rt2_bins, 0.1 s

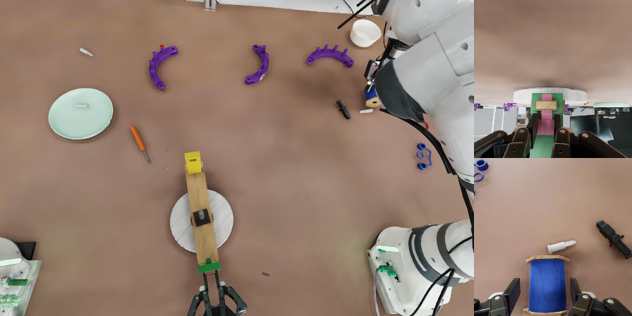R 539 -587 46, -46 5 -88, 13 99 -1, 64. L -39 2 59, 91 16 -38, -18 98 0, 23. Camera -3 7 706, 38 -11 -92, -4 -99 10

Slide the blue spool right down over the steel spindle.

0 127 129 126 129 128 128 70 128 128 128 128 128 128 253
